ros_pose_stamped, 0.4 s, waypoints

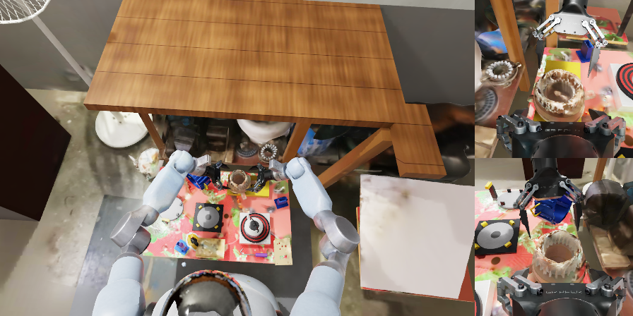R 587 -73 103, 7 69 -72, 100 -10 1, 103. L 588 8 99, 8 -68 -73, -99 -11 -1, 103. Camera 75 -31 1362, 45 1 -89, 6 -100 2
right_pose: {position: {x: 0.5868, y: -0.0729, z: 0.1031}, orientation: {x: -0.685, y: -0.624, z: -0.280, w: 0.250}}
right_gripper: {position: 0.1026}
left_pose: {position: {x: 0.5880, y: 0.0084, z: 0.0988}, orientation: {x: 0.692, y: -0.620, z: 0.278, w: 0.245}}
left_gripper: {position: 0.1034}

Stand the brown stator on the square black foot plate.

right_pose: {position: {x: 0.5881, y: -0.0647, z: 0.0840}, orientation: {x: -0.687, y: -0.628, z: -0.270, w: 0.246}}
right_gripper: {position: 0.0630}
left_pose: {position: {x: 0.5875, y: -0.0035, z: 0.0814}, orientation: {x: 0.693, y: -0.622, z: 0.271, w: 0.245}}
left_gripper: {position: 0.0635}
